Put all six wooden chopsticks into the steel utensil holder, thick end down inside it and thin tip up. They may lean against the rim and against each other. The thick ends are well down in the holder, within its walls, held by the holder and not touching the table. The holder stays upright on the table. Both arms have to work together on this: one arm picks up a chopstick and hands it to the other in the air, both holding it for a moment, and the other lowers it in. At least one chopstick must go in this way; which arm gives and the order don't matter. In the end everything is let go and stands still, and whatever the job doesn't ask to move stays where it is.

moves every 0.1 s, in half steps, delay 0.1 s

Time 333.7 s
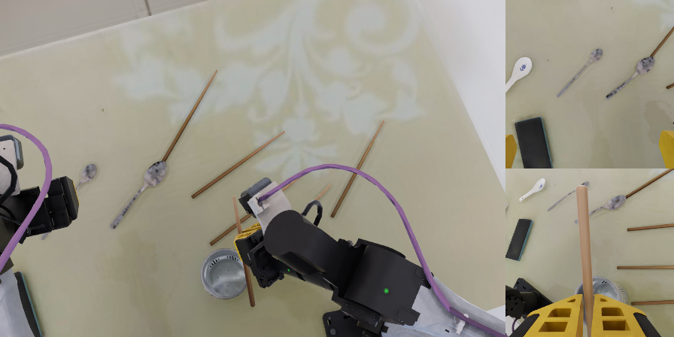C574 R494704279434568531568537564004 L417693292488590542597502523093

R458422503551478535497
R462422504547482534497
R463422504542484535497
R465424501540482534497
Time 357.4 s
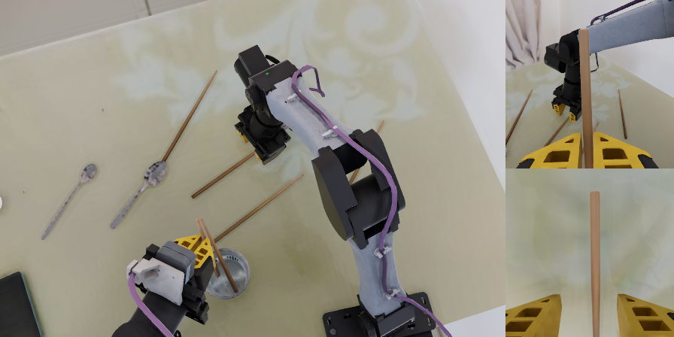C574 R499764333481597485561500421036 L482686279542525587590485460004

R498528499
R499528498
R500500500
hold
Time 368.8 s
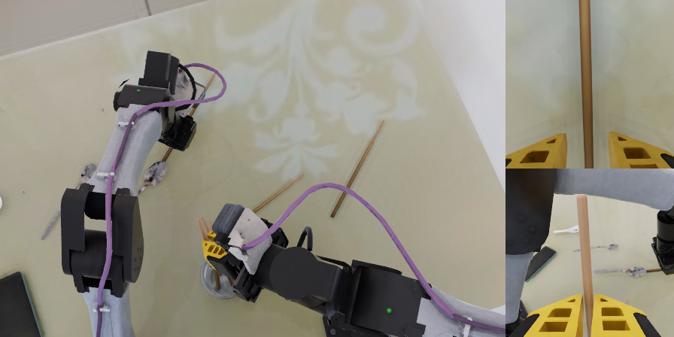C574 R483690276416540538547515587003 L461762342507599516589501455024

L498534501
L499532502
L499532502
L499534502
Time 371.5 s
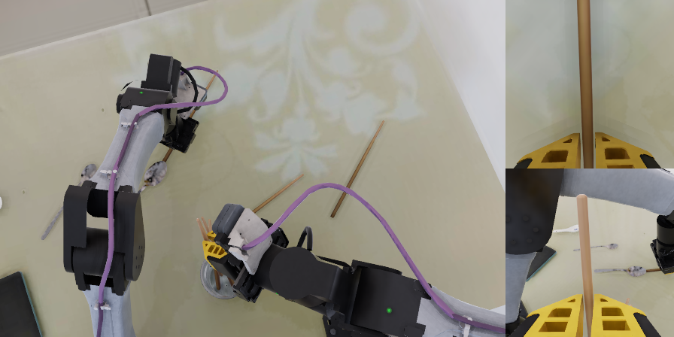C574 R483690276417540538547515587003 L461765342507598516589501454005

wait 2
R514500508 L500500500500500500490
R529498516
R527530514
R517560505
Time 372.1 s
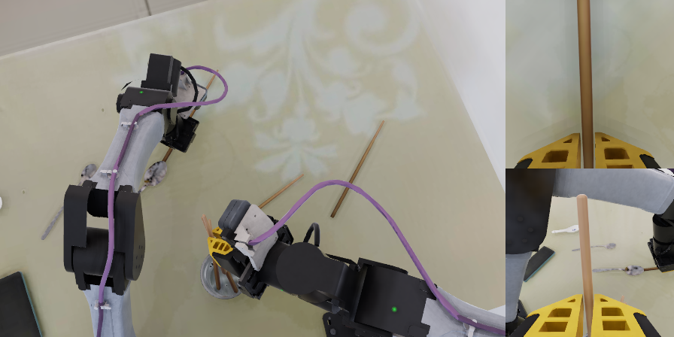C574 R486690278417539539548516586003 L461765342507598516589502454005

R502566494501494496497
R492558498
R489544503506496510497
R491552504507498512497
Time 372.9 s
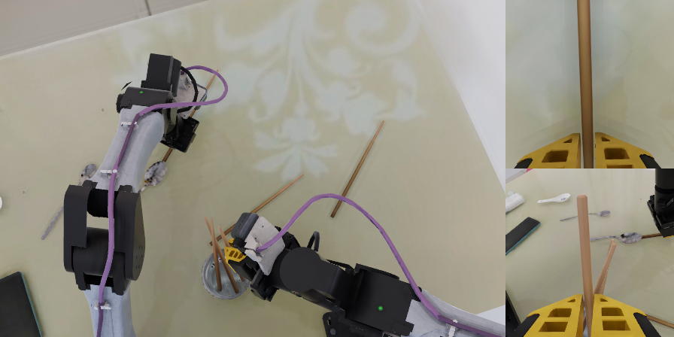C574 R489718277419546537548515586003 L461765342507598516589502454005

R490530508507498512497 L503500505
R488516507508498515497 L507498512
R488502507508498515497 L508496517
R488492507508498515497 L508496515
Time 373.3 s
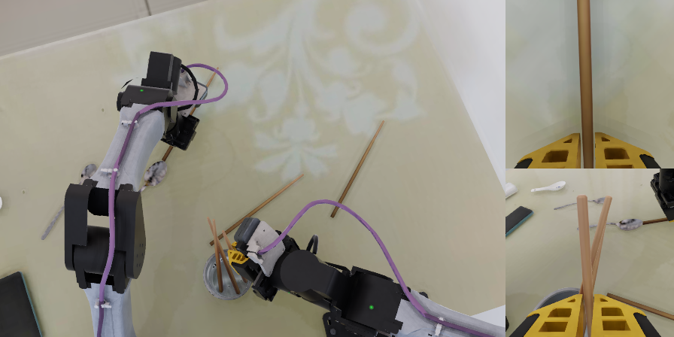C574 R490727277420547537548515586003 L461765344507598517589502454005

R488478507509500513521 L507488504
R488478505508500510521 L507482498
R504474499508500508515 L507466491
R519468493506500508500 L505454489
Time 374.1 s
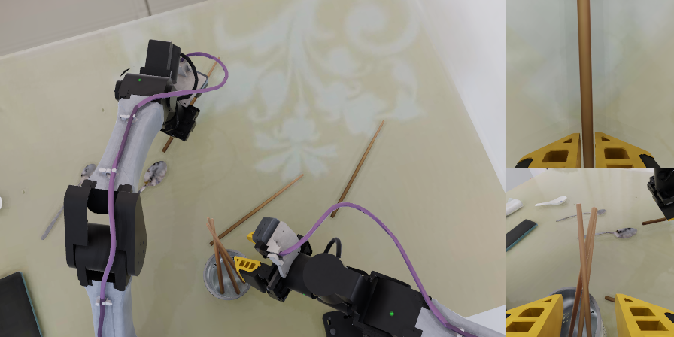C574 R496722278417540540550519584033 L462758345508598518589501454005

R522452539466508503500 L520390450525502476496
R504458538464502503500 L522400458530502475496
R494460544462500504500 L522414456530502475496
R488454551463500504500 L520422451528502474496
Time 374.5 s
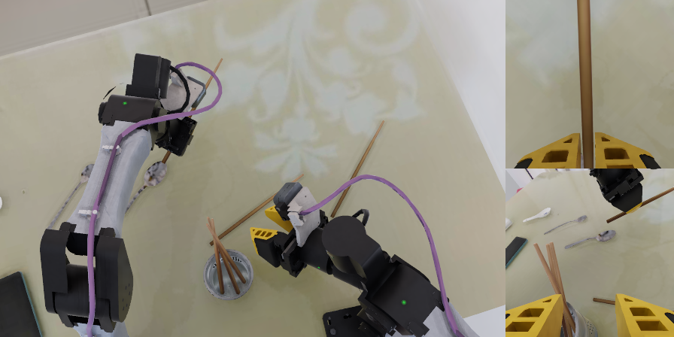C574 R501715288422545543559532574033 L465744336518595526588496452005

R481450555467502507500 L519418453530502473496
R476446556468502510500 L518416457534502474496
R473448559468504510500 L518420457534502474496
R470448564466506509500 L518422459535504472496
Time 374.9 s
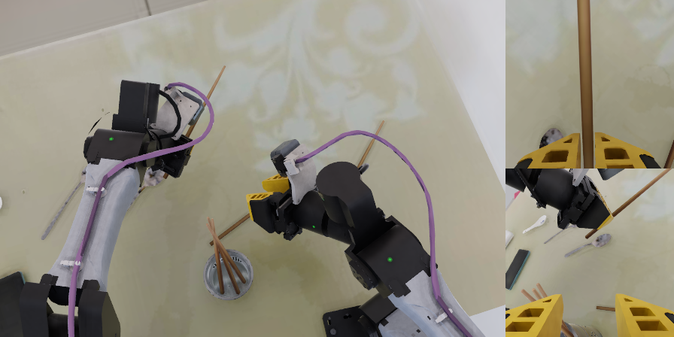C574 R499709299424552538562545564033 L467735327527590535586493450005

R466448563467508507500 L517422461535504472496
R466450563469510508500 L516426463533504472496
R466456557467510505500 L518428466532504474496
R470466550467512505500 L517434469530504473496
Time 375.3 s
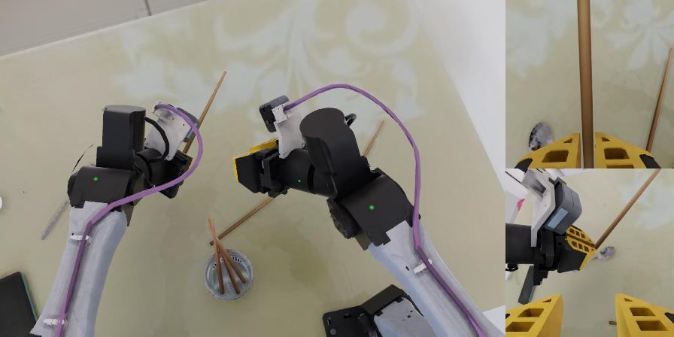C574 R494702311424556534564555553033 L469727320537582545584491447005

R472472542470510504500 L513442475527502476496
R478478533474510503500 L512448480525502478496
R484484527479506502500 L510456486522502481496
R486486521481506503500 L510460488519502483496
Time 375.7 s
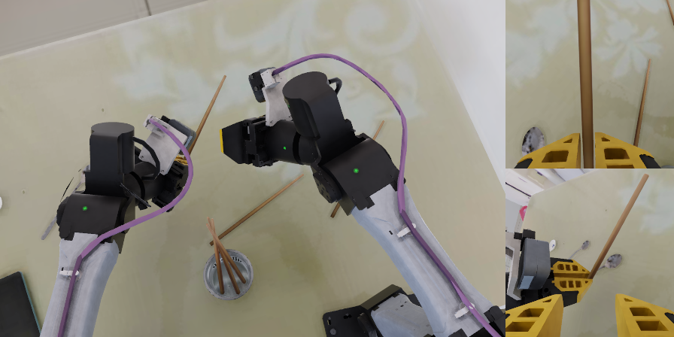C574 R489698318425558531566562543033 L470721315544574551582490444005

R486488519482506503500 L507464489519500484496
R485490517485504502500 L507464489518500486496
R485488517487504503500 L507464491518500486496
R486490515487502503500 L504464493516500486496
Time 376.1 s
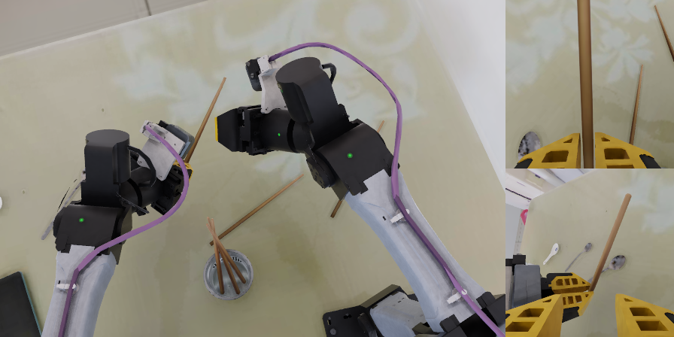C574 R488696321426560530567565537033 L471719314547570553581489442005

R486490515487502503500 L505466491516500486496
R486490515487502501500 L505468491516500488496
R489494509489502501500 L505472491513500489496
R490496506493500502500 L504474495513498491496
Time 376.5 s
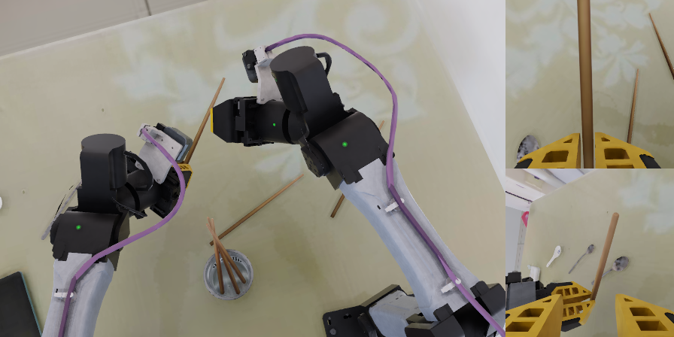C574 R486695323426561529567566533033 L471717313550567555580489442005

R493498502 L503478497511498491496
R493498502 L503478497511498491496
R493498502 L503478497510498492496
R493498502 L501480496510498494496
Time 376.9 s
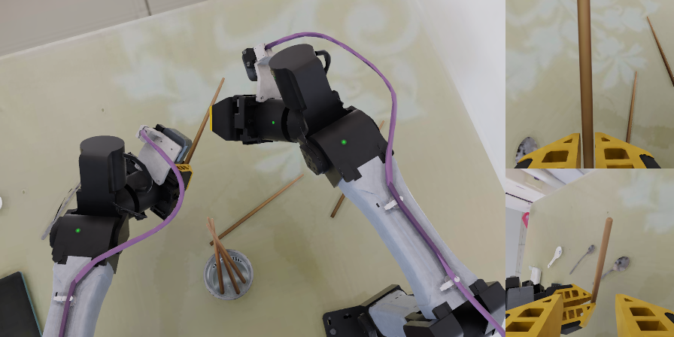C574 R486694323426561529567567532033 L471716313550565556580488442005

R493498502 L502486501507500496496
R495498503 L500496500
hold
hold
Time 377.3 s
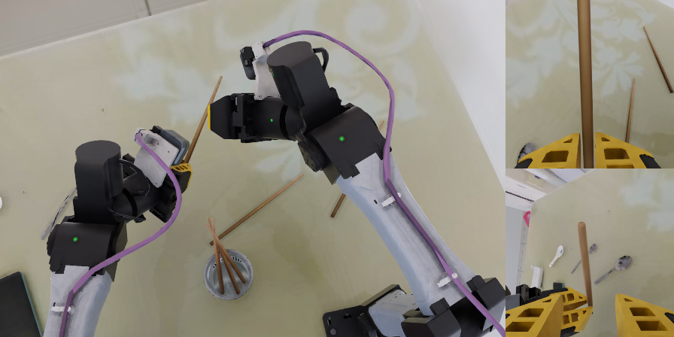C574 R485694324426561528567568531033 L472713313552562559580489441005

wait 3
R486508505
R477516508
R472520511
R468516512
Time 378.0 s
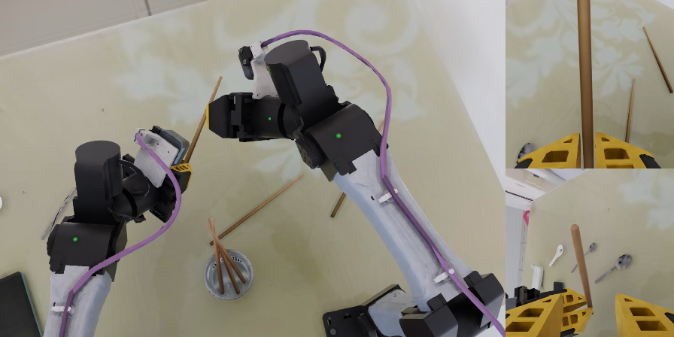C574 R484696324426562526567568529033 L472713313552562559580489441005

R470510512508502502500
R477506514508504500500
R481510516508504500500
R481514516506504500500
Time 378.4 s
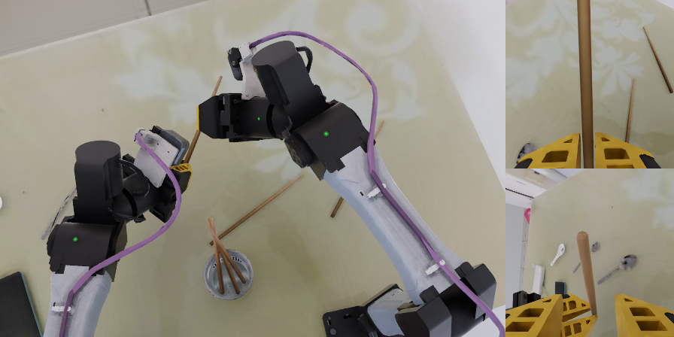C574 R481697324425562525566569529033 L472713313552562559580489441005

R481514517508504500500
R481514516506504500500
R484514514506504500500
R489514511507504498492
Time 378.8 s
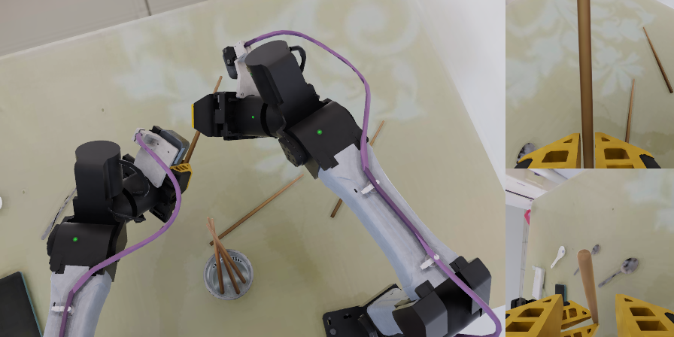C574 R479698325425561525566569529033 L472713313552562559580489441005

R491510510507504498492
R493510509507502498500
R493510509506502500500
R493508509506502500500
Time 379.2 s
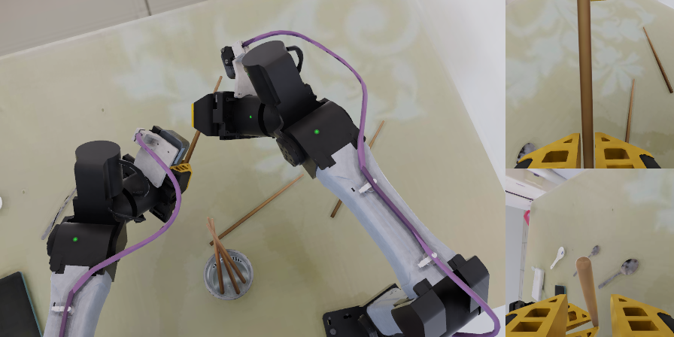C574 R478699326425561526567569529026 L472713313552562559580489441005

R494510507
R497510503502502499474
R499506502502502499474
R501504502501502498492
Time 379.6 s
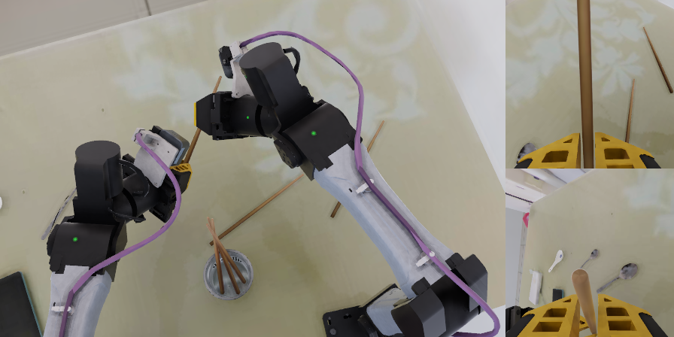C574 R478700327426561528567568530004 L471713313552562559580489442005

hold
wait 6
L500500500500500500522
R500500500 L500500500500500500522
L491488489500500500516
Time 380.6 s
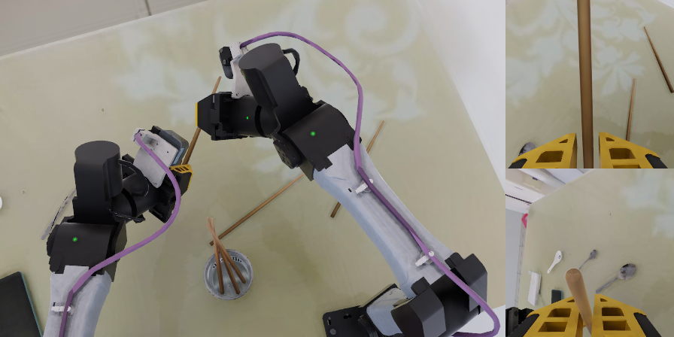C574 R477700327426561528567568530004 L471714313552562559580488442018

L479476478
R495494482508496494497 L458462464499490504500
R488486461518492488497 L444444455502480507500
R489486464517492490497 L460446466506486508500
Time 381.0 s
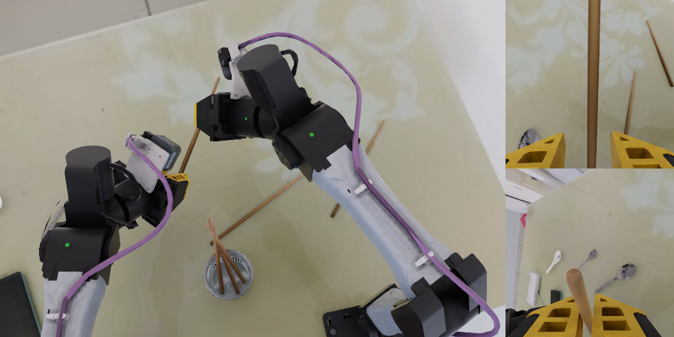C574 R476700326427562528568566531004 L467713309549564559582487445026

R494474448522488487497 L449456474506480510500
R503464437528488487497 L434474476501474513500
R502458424531486486497 L424478475500470515500
R507458413531486484497 L423478477502470515500
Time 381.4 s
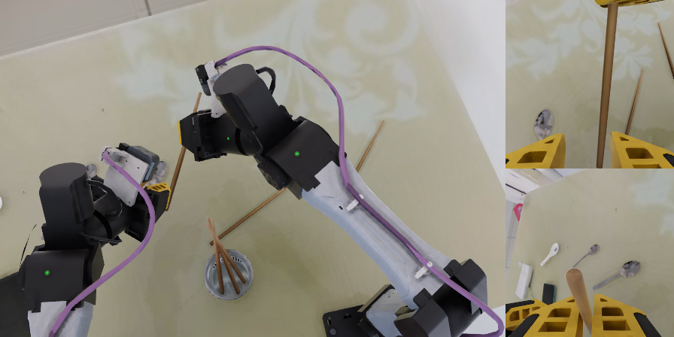C574 R471699318428563529568560542004 L459709304541565564588489454026

R515466417531488479497 L426482482505472514500
R519476418529490477497 L425486486505472514500
R529480417530488475497 L427492488503470513500
R537480417532488476497 L430498489503470513500
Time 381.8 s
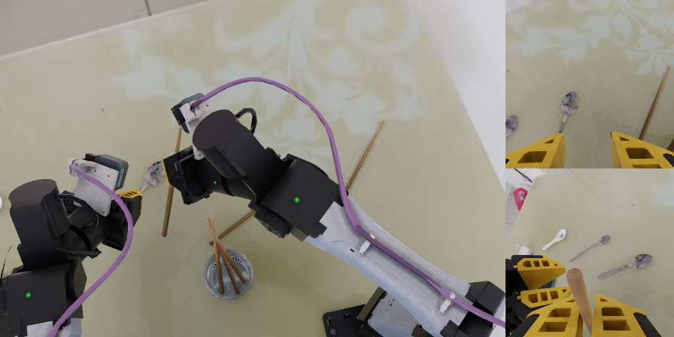C574 R468693303428562531567548557004 L448707301528567569595493468026

R544480423531490477497 L434504490501472513500
R555488430531490477497 L442508492501472511500
R562500442529492477497 L450510494500474508500
R562506455525494476497 L457508497500476506500
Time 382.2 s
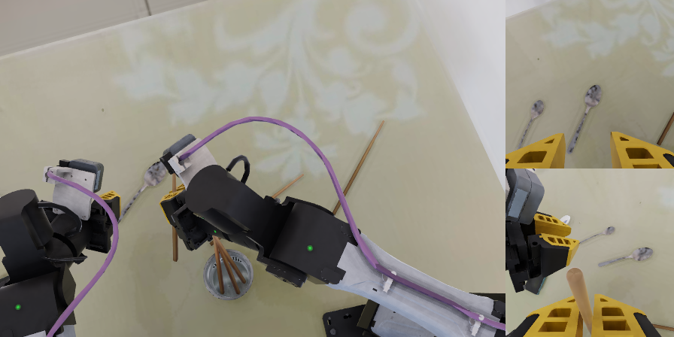C574 R470689289430563533564535569004 L439708299516568572598498480026

R558506464522496479497 L461500500502476507500
R547504480517498484497 L468498502503480505500
R547508486514498485497 L474494503505482504500
R548508491514498487497 L476492504505484504500
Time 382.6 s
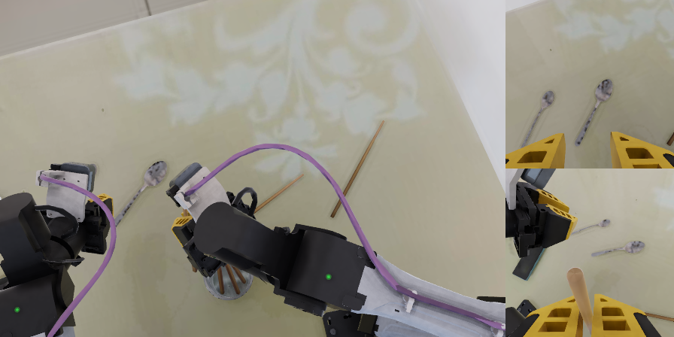C574 R474689283432564536563525574004 L436709298510569571599499487026

R547510488514498487497 L478492504507484504500
R545506488511496489497 L478490504507486504500
R541504488511498489497 L480490505507486504500
R540506490511498491497 L479488507507486504500
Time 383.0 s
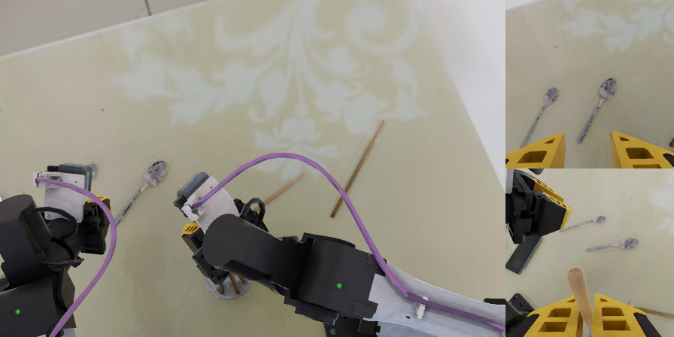C574 R478690281433564538562520576004 L435709298507570571600499491026

R541508488511496489497 L479488507507486504500
R539508492509498490497 L481488507507488504500
R534502497508500492497 L483488508507490504500
R530504498506500493497 L485486508507490504500
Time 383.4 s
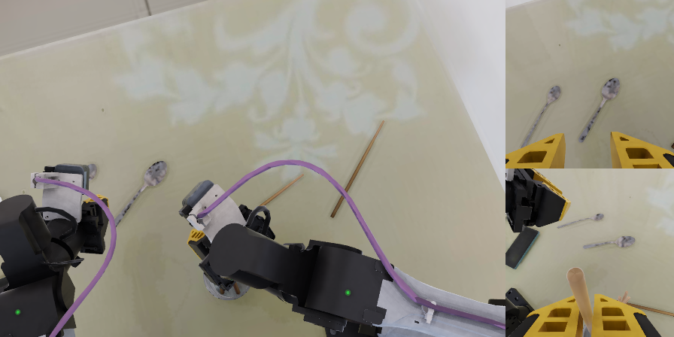C574 R480691280434564539561516578004 L434710297505570571600499494026

R527504499504500493497 L488486507509492505500
R525504499504500493497 L488486507509492505500
R525502499504500493497 L490488508508494502500
R525502501504500495497 L494494507504496501500
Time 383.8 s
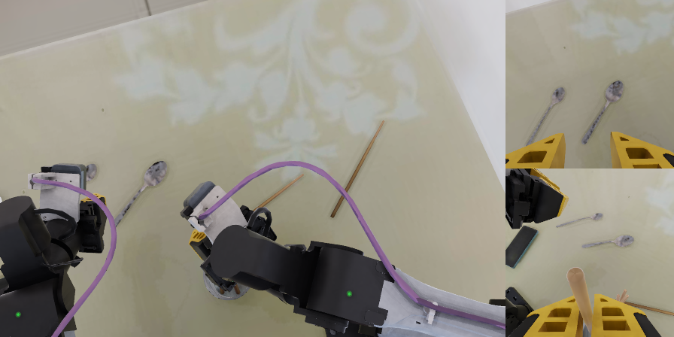C574 R480691280435565539561515578004 L433708298502569573600501496026

R521502500 L497500503
R515502500
R508504502
R501504502
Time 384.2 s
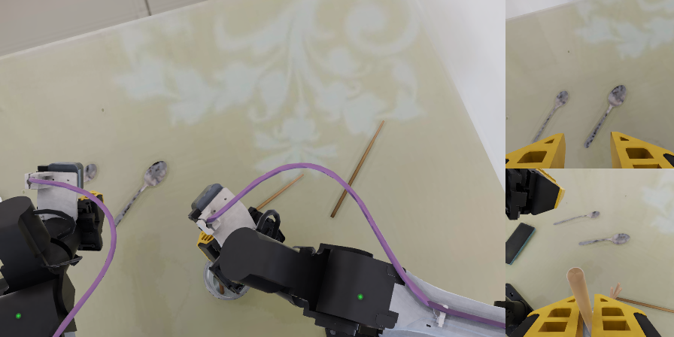C574 R483691279435565540561513578004 L432708298500568574600501498026

R499504502
hold
hold
hold
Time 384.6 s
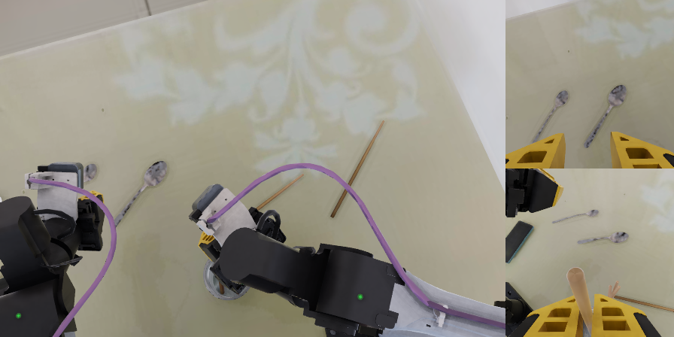C574 R484691279436566540561513578004 L432708298500568574600501498026

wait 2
R501530502
R503560503
R504560501
R499546504503500511497
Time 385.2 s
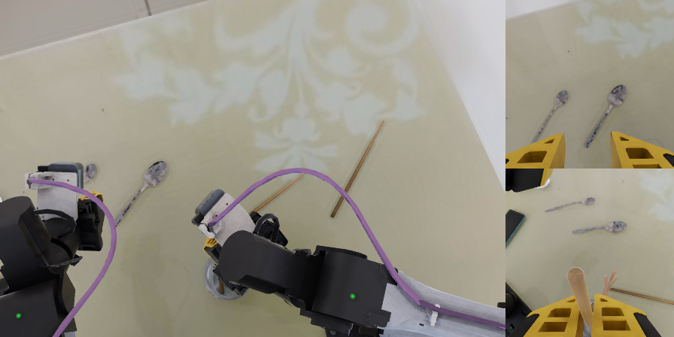C574 R486701279440570538562510578004 L432708298500568574600501498026

R492536508505500518497
R492548508505500518497
R487526509506500516497
R483520508505500518497
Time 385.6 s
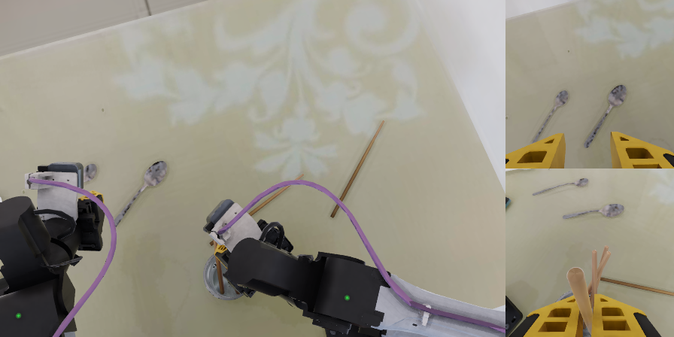C574 R488714278441571539562509578004 L432708298500568574600501498026

R481512509505500518497
R487520509504500516497
R487516509504500516497
R486504506504500516497
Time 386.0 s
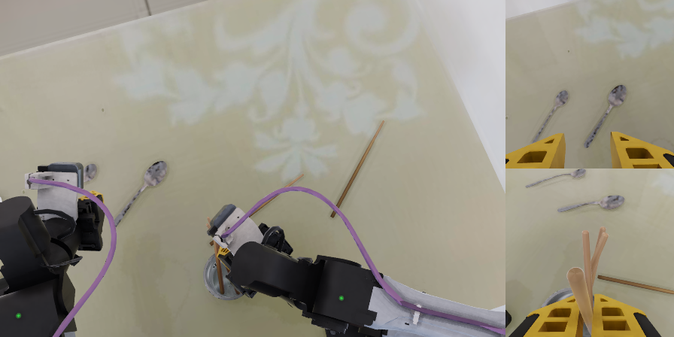C574 R489722279441570539562509578004 L432708298500568574600501498026

R486496505504498516497
R484494504504498516497
R486496505503498513497
R486496505503498513497
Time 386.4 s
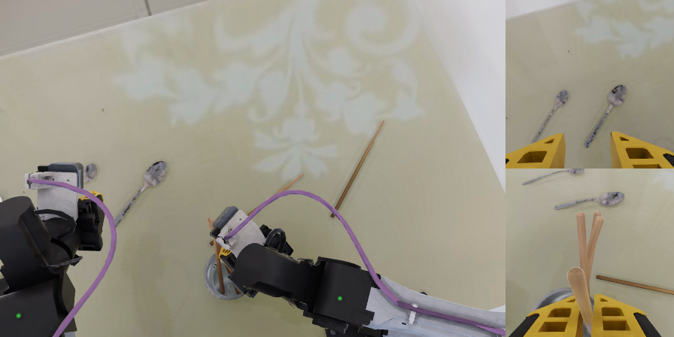C574 R489726279440569540562510578004 L432708298500568574600501498026

R486494505503498513497
R487496503501498513497
R487494503501498513497
R487490503501498513521
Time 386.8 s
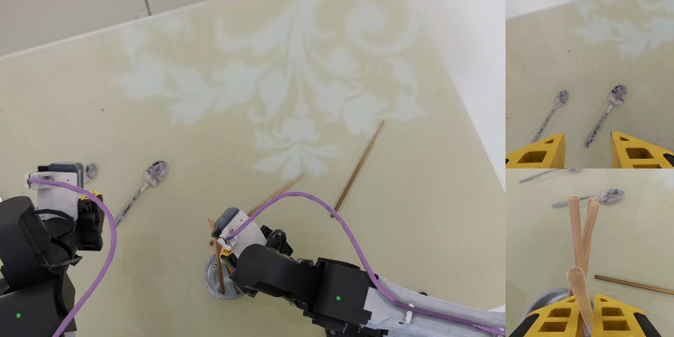C574 R489728280439568540562510578004 L432708298500568574600501498026

R489490501499498510521
R490490499500498508515
R488486499500498508500
R488486499500498508500
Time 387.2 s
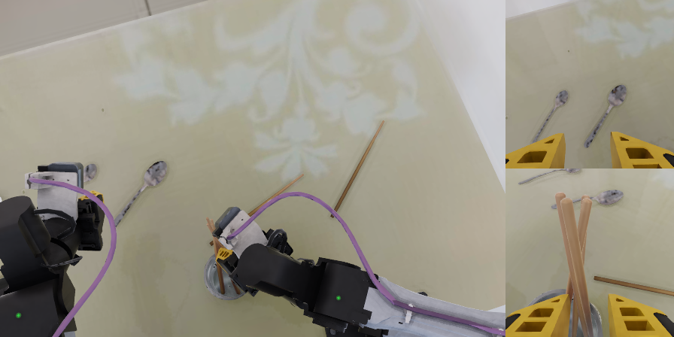C574 R489729280439568541563510577023 L432708298500568574600501498026

R488484499499498510500
R488486499500498508500
R490488497500498508500
R494492498
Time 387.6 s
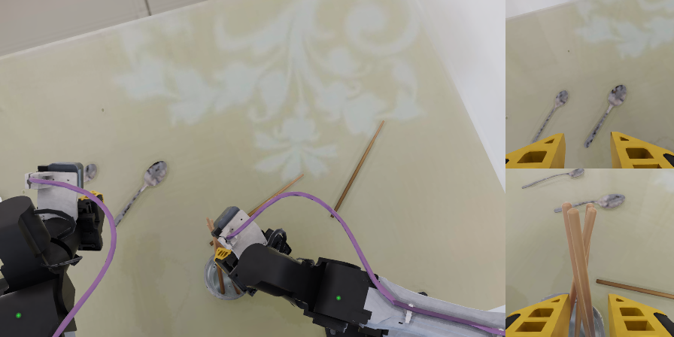C574 R488728280437566541562511578023 L432708298500568574600501498026

R498494499
hold
hold
hold
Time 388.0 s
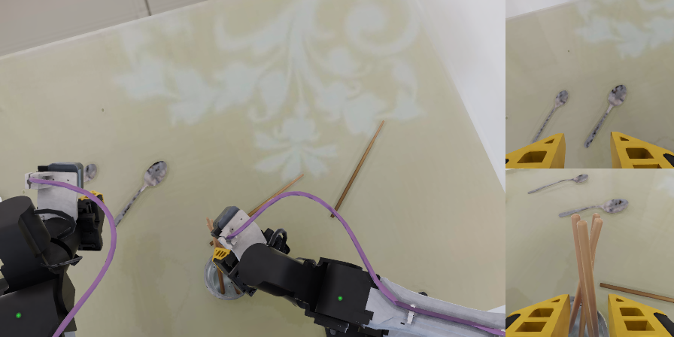C574 R487727280435565540561513578023 L432708298500568574600501498026

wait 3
R512492493
R521482485
R533476484499502498505 L522510517493508502500
R544478485498506493505 L545520533484514506500
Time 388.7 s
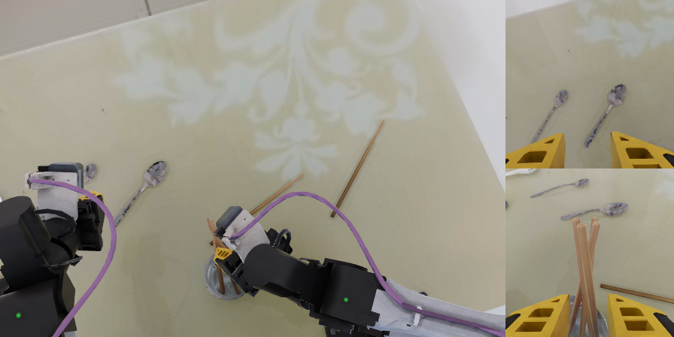C574 R488724279434563541561514578024 L432708298501568573600501498026

R550482493496508491500 L562526544479518509500
R554478500498512491500 L559516548480514511500
R556476507500514494500 L547500546486510513500
R562476517500516492500 L547496546487508515500
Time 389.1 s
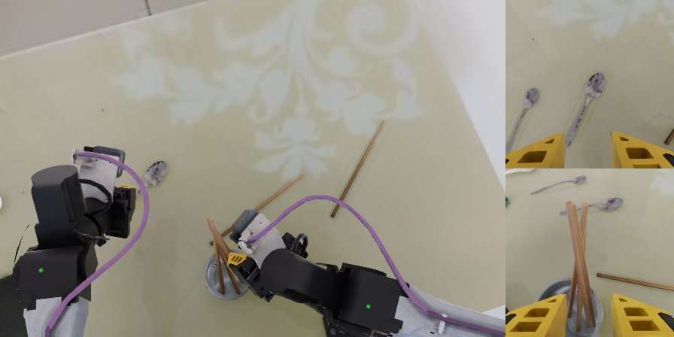C574 R494722278434564541562514577027 L444717304510579561598501483026

R569478527498520491500 L550504543486510515500
R569480529498518491500 L551508539484510514500
R571484530499514489500 L553512535484510514500
R569486527499510489500 L555514534483512516500
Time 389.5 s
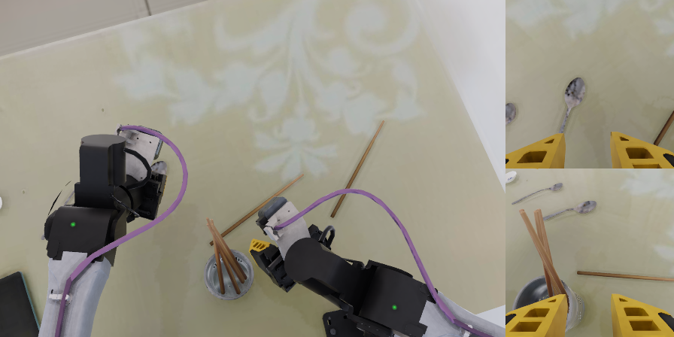C574 R504719283440564548571514569027 L455721311512585551596504471026

R566486524499508489500 L556514530484512514500
R566486524499508489500 L557518528483512516500
R567486527499506489500 L558520524481514516500
R565486526498506491500 L556520522483514516500
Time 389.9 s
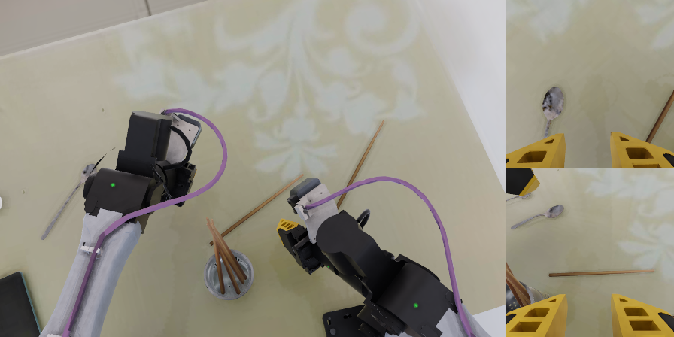C574 R516717291448565556579512560027 L467727315512591539592505460026

R563486528498504491500 L556524515483514516500
R559486527498502491500 L557526512481514517500
R557486528498502491500 L558528510481516517500
R554486531496502493500 L559532506481516517500
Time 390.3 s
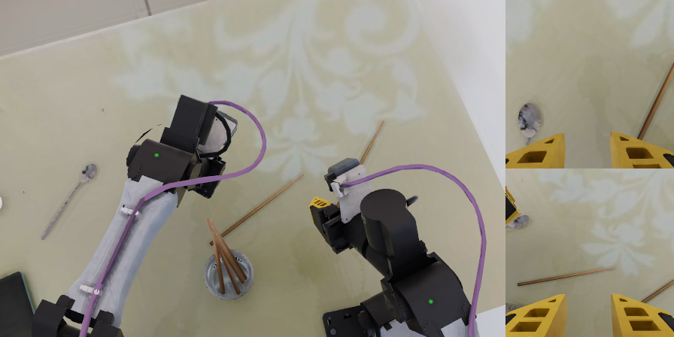C574 R529715299458565564587509548027 L479733318510596528586506450026

R553488533496502493500 L556536499481516517500
R553486535498504493500 L555536497480518519500
R552484537498506493500 L556540493480520519500
R553482540500508494500 L555542488480520521500
